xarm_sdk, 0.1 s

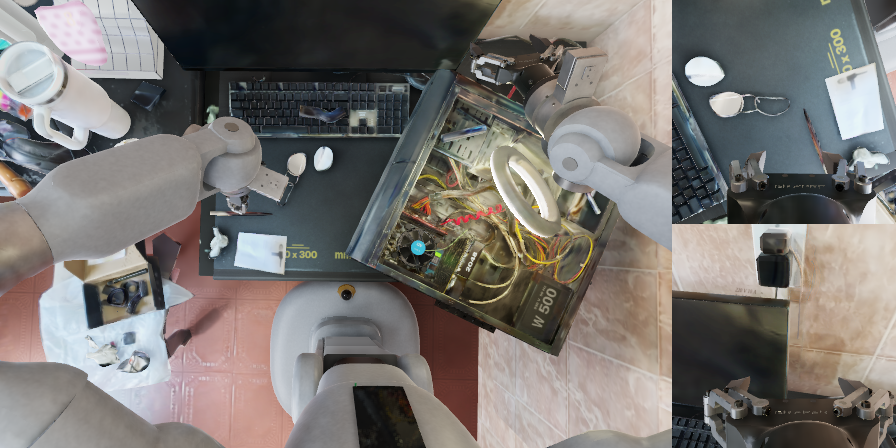R 657 -221 312, 80 12 -59, 16 -99 1, 102. L 409 235 125, -2 5 -100, -93 36 4, 69. Camera 295 74 971, 5 -2 -100, 2 -100 2
right.set_servo_cartesian([656.9, -221.0, 311.5, 178.8, -53.6, 9.9])
right.set_gripper_position(850)
left.set_servo_cartesian([409.4, 234.9, 125.0, 177.9, 2.1, -111.3])
left.set_gripper_position(574)

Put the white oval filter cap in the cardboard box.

left.set_servo_cartesian([431.2, 204.4, 119.2, 178.6, 1.9, -112.3])
left.set_gripper_position(583)
